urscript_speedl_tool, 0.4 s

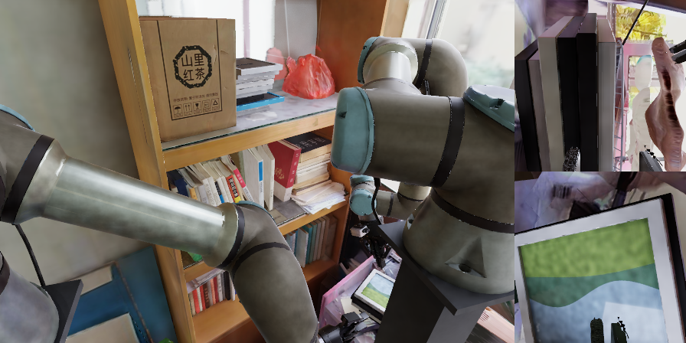R 432 774 719, 26 89 -37, -51 45 73, 7. L 339 870 568, 89 2 46, 0 -100 3, 42. Camera 967, 0 49 87, 100 0 0

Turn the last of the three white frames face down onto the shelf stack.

speedl(in_tool([-0.150, 0.029, 0.105, 0.62, -0.36, -0.17]), a=5) # right
rq_move(253) # right
speedl(in_tool([0.000, 0.000, 0.000, 0.00, 0.00, 0.00]), a=5) # left
rq_move(132) # left
